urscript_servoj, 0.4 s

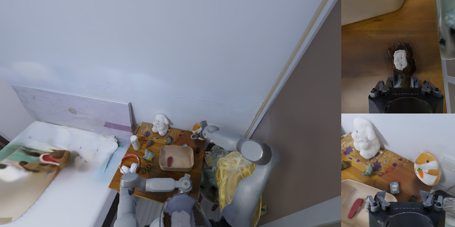R joints -110 -67 49 92 151 -22 7, 645 -215 318, 53 12 -84, 20 -98 -2, 80. L joints 9 -75 66 -101 -135 20 -79, 319 -90 25, 16 -8 -98, -40 -91 1, 38. Camera -63 31 1343, 69 -4 -72, -8 -100 -2
servoj([-1.9148, -1.1747, 0.8621, 1.5994, 2.6407, -0.3910, 0.1296]) # right
rq_move(55) # right
servoj([0.1651, -1.3084, 1.1456, -1.7607, -2.3498, 0.3445, -1.3738]) # left
rq_move(161) # left

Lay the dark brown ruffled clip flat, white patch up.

servoj([-1.9272, -1.1562, 0.8884, 1.5949, 2.6389, -0.4004, 0.1711]) # right
servoj([0.1266, -1.3190, 1.1984, -1.7436, -2.3677, 0.3183, -1.3329]) # left
rq_move(255) # left
